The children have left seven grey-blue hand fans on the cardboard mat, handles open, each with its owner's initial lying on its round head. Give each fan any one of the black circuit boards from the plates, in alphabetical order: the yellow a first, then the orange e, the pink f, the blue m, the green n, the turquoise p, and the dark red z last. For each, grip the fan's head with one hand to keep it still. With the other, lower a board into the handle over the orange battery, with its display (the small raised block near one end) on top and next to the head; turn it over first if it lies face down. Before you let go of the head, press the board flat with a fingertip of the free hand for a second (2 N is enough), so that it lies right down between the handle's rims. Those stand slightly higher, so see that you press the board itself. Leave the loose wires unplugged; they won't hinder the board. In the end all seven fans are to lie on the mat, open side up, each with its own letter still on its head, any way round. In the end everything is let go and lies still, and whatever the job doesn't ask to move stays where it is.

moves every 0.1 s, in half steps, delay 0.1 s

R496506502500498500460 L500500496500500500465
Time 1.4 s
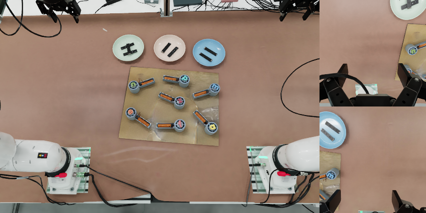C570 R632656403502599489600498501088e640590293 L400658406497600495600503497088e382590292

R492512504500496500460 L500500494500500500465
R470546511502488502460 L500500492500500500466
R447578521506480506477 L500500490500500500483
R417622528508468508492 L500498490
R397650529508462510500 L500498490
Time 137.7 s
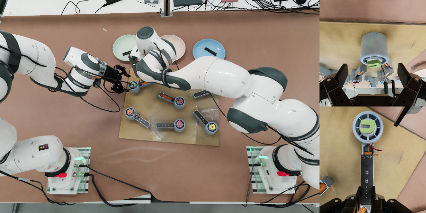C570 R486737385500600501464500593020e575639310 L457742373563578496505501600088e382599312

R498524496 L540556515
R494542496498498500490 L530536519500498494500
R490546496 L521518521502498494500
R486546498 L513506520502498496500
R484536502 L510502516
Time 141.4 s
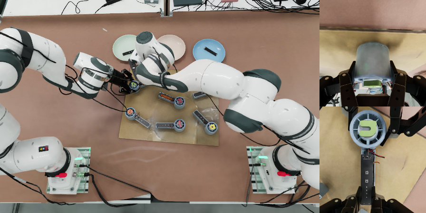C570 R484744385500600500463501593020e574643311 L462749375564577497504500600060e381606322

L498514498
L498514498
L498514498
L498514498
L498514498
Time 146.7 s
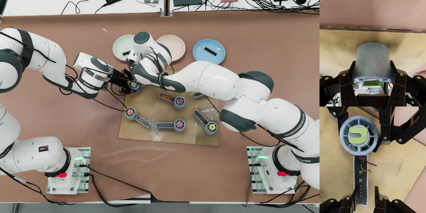C570 R480746387499600500463500593031e573651314 L462749375564576497504500600060e381606322

R502516508 L498514496
R502516508 L498514496
R502516508 L498514496
R502516508 L498514496
R502516508 L498514496
R502516508 L498514496
R502516508 L498514496
R502514508 L496514496
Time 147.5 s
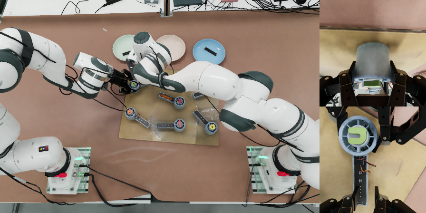C570 R480747387500600499463500593031e573652314 L462749375565576497504500600060e381606322

R502512508 L496514496
R502512506 L496516496
R502512506 L496516496
R502512506 L496516496
R502512506 L496516496
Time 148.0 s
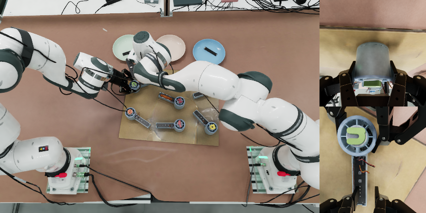C570 R480747388500600499463501593031e573653315 L462749375565576497504500600060e381606322

R502512506 L496516496
R502510506 L496514496
R502510506 L496514496
R502510506 L496514496
R502510506 L496516496
R502510506 L496516496
R502510506 L496516496
R502510506 L496516496
R502510506 L496514496
R502510506 L496516496
R502510506 L496516496
R502502506 L496516496
R502492506 L496516496
R502474506 L496514496
R504456506 L494512496
R522444517502506498500 L494506496
R541434525500512498500 L494502496
R589440546500524496515 L494502496500500500529
R628450561498536496515 L494502496500500500529
R664462572498546498514 L494498496500500500529
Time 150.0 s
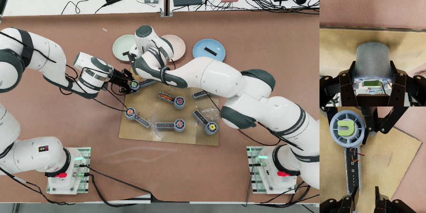C570 R490742398501600501473499596045e576648317 L462749375565576497504500600073e381606322

R680470575498552500500 L494494496500500500523
R684474569496556502500 L490468498500500500509
R684474563496558502500 L486444498
R678474561498558504500 L484402508496496490500
R674476563498556504500 L482364514491492480500
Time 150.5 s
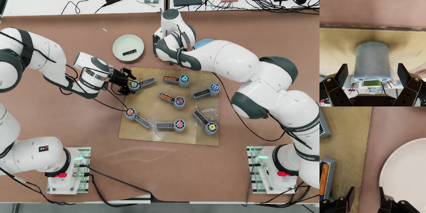C570 R523741417502600500506500600046e585637322 L463745377567574497503501600088e380604319

R672476563498556504500e562432516 L481340524485486466500
R670476565500556504500e561442522 L483334532479482453500
R666476566500556504500 L487364526479482455500
R662476566500554504500 L491396520479486461500
R645482558500550504500 L498436506485490476466
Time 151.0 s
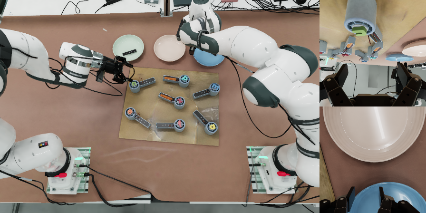C570 R552741433502600500536500593046e593632328 L462722384583555499495509599088e377599311

R627488549500546504500 L500460498488494486466
R595508535500536504500 L500474492492498492466
R569530522500528504500 L500478490492500496483
R540540509502520502500 L498480490494500496500
R520540505502514502500 L496482490494500498500
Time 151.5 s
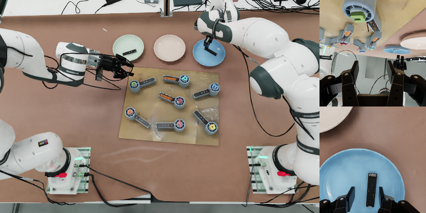C570 R572745442501600498554501584046e600634334 L463719385586550499494513599054e376598311

R506524500504510500500 L494484492
R500504500504506502500 L492488494
R498488500504506502500 L492490494
R496480500502506504500 L494494494
R496478498502506504500 L496498492
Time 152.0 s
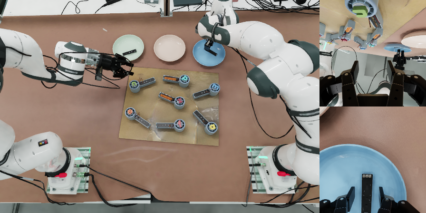C570 R573751442501600498556501583046e599636335 L463716385587549499493515599054e376598310

R496478498502504502500 L496502490
R500480498 L496506488
R502482496 L496508490
R502488494 L498506492
R504496492 L500504498
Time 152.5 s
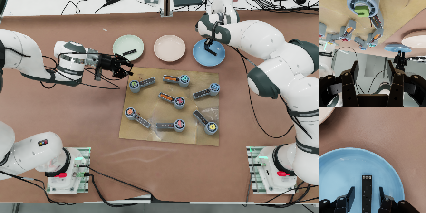C570 R572748443500600500557500582046e599636335 L462717383587550498494515599054e376597309

R506502488
R506504488
R504502492
hold
hold
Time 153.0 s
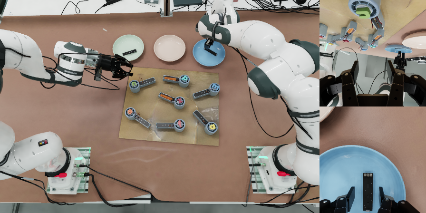C570 R573748441501600499558500582046e599635334 L462717383587550498494515599054e376597309

hold
hold
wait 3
R498512502
R498520504
R498538504
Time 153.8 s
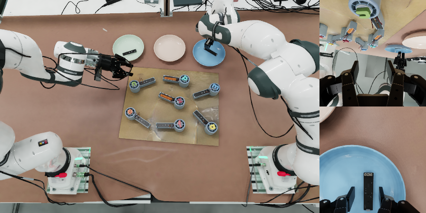C570 R573748441501600499558500582046e599635334 L462717383587550498494515599054e376597309

R496556508502500502500
R494556510
R494550510
R494534510
R492520510
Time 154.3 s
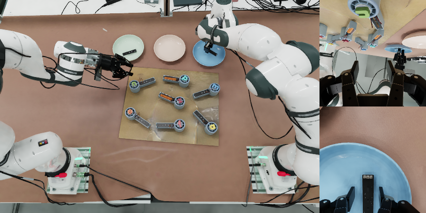C570 R573755441501600499559500581046e598637335 L462717384587550498494515599054e376597309

R492512512
R492510512
R494510510
R496508510
R498506510500498500460
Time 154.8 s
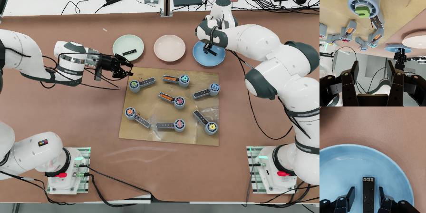C570 R572756441500600500558500581046e598638335 L462717384587550498494515599054e376597309

R498504510500498500460
R498502508500500500460
R498504502500500500473
R500504498498500498480
R502504496498500498480
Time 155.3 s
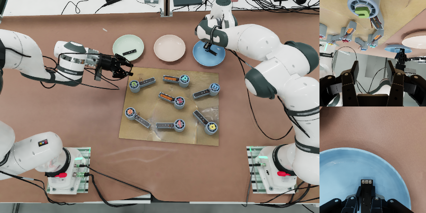C570 R572756443499600501558500582020e598639336 L462717384586550498494515599054e376597309

R502504494498500498480
R502504494
R502504494
R502504494
R502504494
R502504494
R504504494
R504496494
R504490494
R498474490500500504490
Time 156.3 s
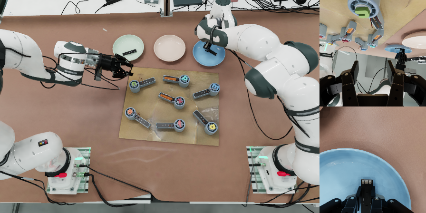C570 R572756443500600500558500582020e599639336 L462717384587550498494515599054e376597309

R492458488500500508490
R463436467499498526490
R435412448501494546490
R402384421502492570490 L502500500500500498500
R388362405504490586490 L506498500
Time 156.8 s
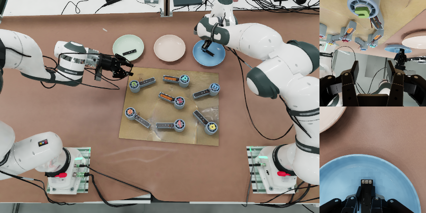C570 R560749437477597498554514583020e603631334 L462717384587550498494515599054e376598310

R385350391506490594490 L538494507494496486500
R387348383509490596490 L568488514489492476500
R391352381512492592490 L619478525479488457500
R397360381514494590490 L655470534473486443500
R399368383514498586490e573428460 L671468541470488435500
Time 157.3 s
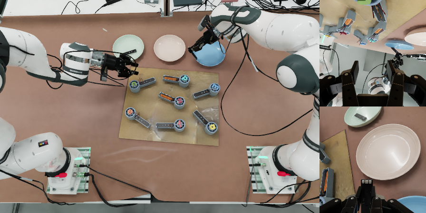C570 R533726419422563497529540587020e615616330 L479714385594535498493526596054e375605319

R399372383512498586490 L669470546472490433500
R409382392512498580490 L641474548476490439500
R419390402512498574490 L615476549481490447500
R440410420510500558490 L577476542487490462500
R454426435509502546490 L549472533495492472500
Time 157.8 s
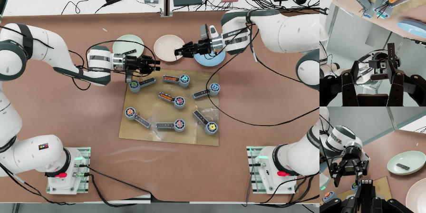C570 R514708403402519496505545589020e621612329 L501714390600508497500542591054e375620335

R473450455507504528490 L523468525498494482500
R487468470506504518490 L510466516502494488500
R500482482504504508490 L504468510504494492500
R506488488 L504468506504496492500
R510492490 L502470504502496492500
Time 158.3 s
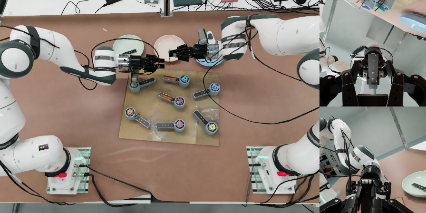C570 R508702398400505497499543590020e621613329 L504713392600503498501544590054e375626340

R510494490 L502472504502496492500
R510494488 L500478504504496494500
R508494488 L498484502
R508496488 L494490500
R508494490 L494494498
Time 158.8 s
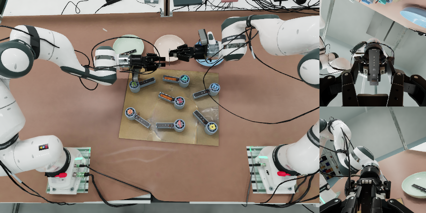C570 R509702398400504498500543590020e622612329 L505710393600499500501543591054e375626340

R508494492 L494496496
R506492496 L494498494
R502494498 L496500492
L498500492
R498504502 L498502492
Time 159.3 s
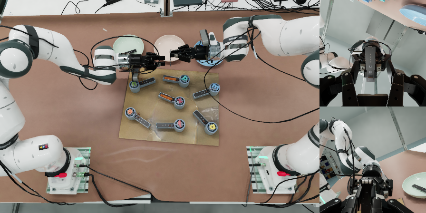C570 R510700397400504498500542591020e623611328 L505710393600499500501542591054e374626339

R498506502 L498502494
R498506502
R498504502
R496504502
R496502502
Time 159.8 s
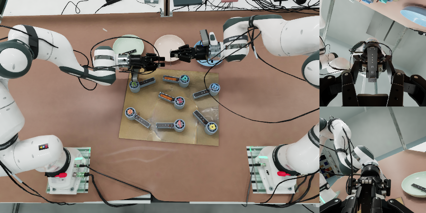C570 R510701397400505498501542591020e623611327 L505710392600499500500543591054e375625339

R496502502
R496502502
R496502502
R498502502 L508500500
R498504502 L516500500
R498504502 L532498501
R498502502 L548498499
R498502502 L550502501
R498500504 L548506507
R498500504 L536510515
R498500504 L526510519
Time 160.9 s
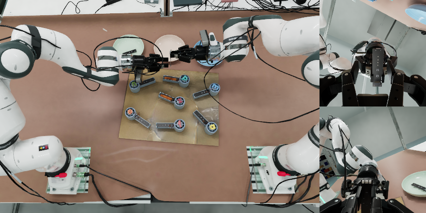C570 R510701397400505498501543590020e623611327 L510708390600498499502543590054e377625339

R498500504 L517512520
R498500504 L515514520
L514514518
L514514518
L516512516500498502460
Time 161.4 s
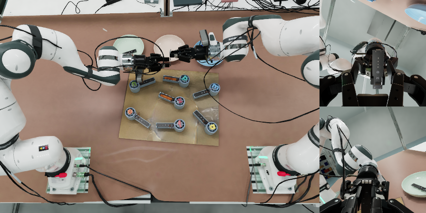C570 R510701397400505498501543590020e623611328 L511708391600500499501542591054e378626339

L514510512498500500460
L510508508498500500460
L504504504498500500463
L500502498498502500480
R500496498 L498498496500502500480
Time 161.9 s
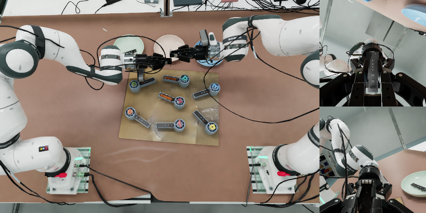C570 R510702397400505499501543590020e623611328 L512710393600500500500542591020e379627340

R500496498 L498498496500502500480
R500496498 L498498496
R500496498 L498498496
R500496498 L498498496
R500496498 L498498496
R500496496 L498498494
R500496496 L498498494
R500496496 L498498494
R500496496 L498498494
R500496498 L498498496
R500496498 L498498496
R500496498 L498498496
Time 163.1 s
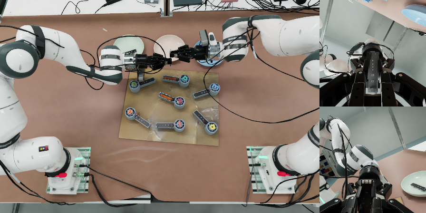C570 R510702397400505499501543590020e622611328 L512710393600500500500543590020e378628340

R500496498 L500498496
R500496498 L500498496
R500496498 L500498496
L500498496
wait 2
R502498498500500500520
R502498498500500500520
R502498498500500500520
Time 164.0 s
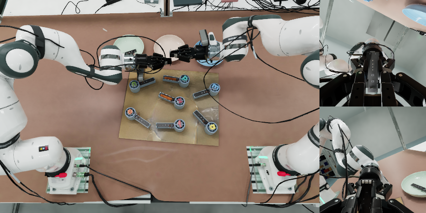C570 R509700397400504498500542591034e622611328 L512709392600499499501542591020e378628340

R502502500500500500512
R504510500 L496502504
R506512500 L494502506
R506514500 L494502508
R504512500 L494502506
R504512500 L494502506
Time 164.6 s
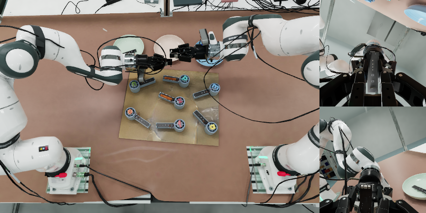C570 R510700397400504498500542591040e623611327 L513709392600499499501543590020e378628340

R502510500 L496502506
R500508500 L496500504
R508504502
R514502502
R534502501502500498500
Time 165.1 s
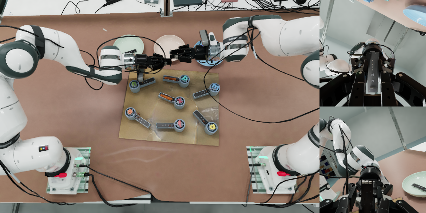C570 R511702397400505499501543590040e623611327 L512709392600500499501542591020e378627340

R552502499504500496500
R566526486513498478500 L500506500504500510490
R575546470523494461500 L498514498507500520490
R579580452538488433540 L494532494521504553490
R578604438546484413540 L492546488532508581490
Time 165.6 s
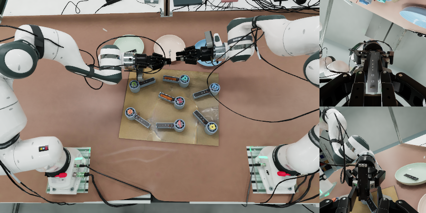C570 R521711397402521498506536593042e623609325 L511712393600508500497539592020e382624337

R570610432551478405540 L488556484541516609490
R564606430548472407533 L484554482541522617490
R543566449534478437520 L488530490534516591490
R537550463523482451507 L488528492528518577490
R530526483513488470500 L484536494520518563490
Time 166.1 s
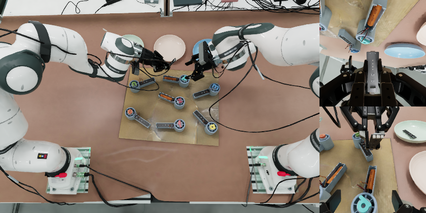C570 R530731386426567498504507600088e619603316 L510720391575567498492511599020e397611324

R536532489513488468500 L478558495518520571490
R528518493511492478500 L480558499516518564490
R520514493508494482500 L488560496514524574490
R512508492506496484500 L492560494512532586490
R510504496504496488500 L496556498508532582490
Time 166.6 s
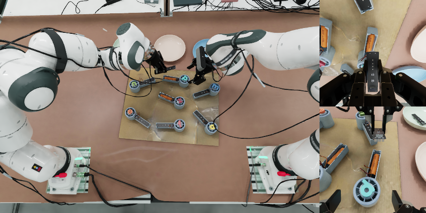C570 R535737384436577498499502600088e617603314 L503729388535594499505499600020e410609314

R506498498504498492500 L502554508506528572490
R504496500 L510556516505522550490
R506494500 L509560522501514536490
R504494500 L507556522501508522490
R504494500 L505546520500506514490
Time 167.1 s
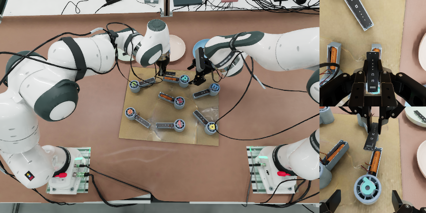C570 R535737384437578499498501600088e616603314 L503732387504600500517500599020e421613312

R502494498 L506536516500504510490
R502492498 L504530512500504510490
R502492498 L506528508500504510490
R502494498 L510526508500504506490
R502496498 L512520508
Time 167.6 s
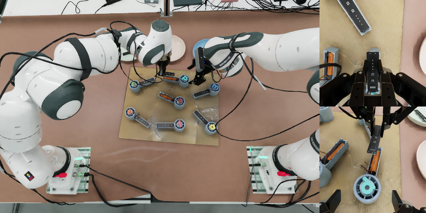C570 R535737384438579499498500600088e616602314 L502735388501600499518501598020e423616314

L510512506
L504502504
L500494502
L496492500
L496492498
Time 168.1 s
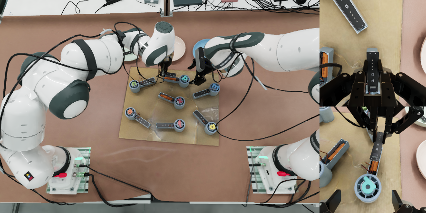C570 R535736384438579499498500600088e617602313 L504737390500600499519501598020e425619315

L496494496
L496496494
L496496494
L496496494
L496496494
L496496494
L496498494
L496500494
L496502494
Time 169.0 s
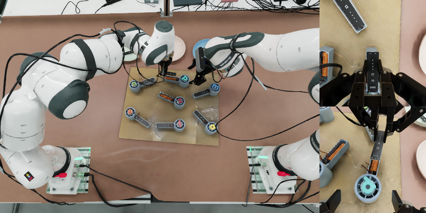C570 R535736384438579499498500600088e617602313 L504736390500600499519500598020e424619315

L496502496
hold
hold
hold
hold
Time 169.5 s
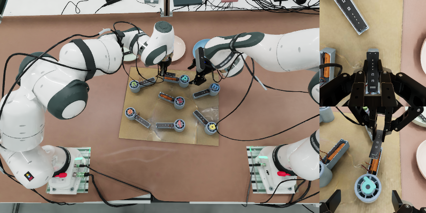C570 R535737383439579499498500600088e616603314 L503736389500600499519501598020e424618314

hold
R496508500
R492516502
R482540502
R470562501
R462572505 L502504502
R456574511 L502506500
R460558515 L504524500
R468540517 L506542498
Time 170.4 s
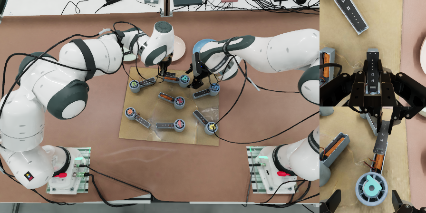C570 R532747382440580497497502600088e613607318 L503736389500600499519500598020e424618314

R475520519504504504500 L510546500
R482506518504504504500 L514544500
R484500516504504506500 L514534502
R484500512504504504500 L514522504
R486500510502504504500 L512514506
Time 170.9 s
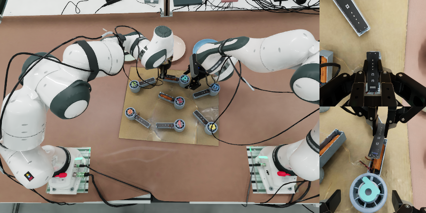C570 R531749383440580498498502600088e611610320 L503742388500600499519501598020e425620315

R488502508 L512510508
R492504506502500502460 L512508508
R496506504502500502460 L512508508
R498504502500500502460 L512508508
R500502502500500500460 L510508508
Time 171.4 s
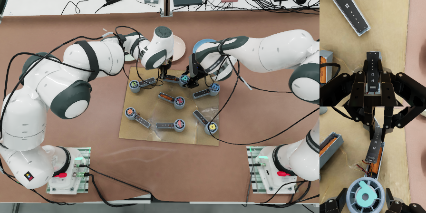C570 R529749384439579499499500600060e610610321 L503742388500600499519501598020e426620315

R504494500500500500460 L510506506
R504494500500500500460 L506504506
R504494500500500500460 L504500502
R504494500 L500498500
R504494500 L498496498
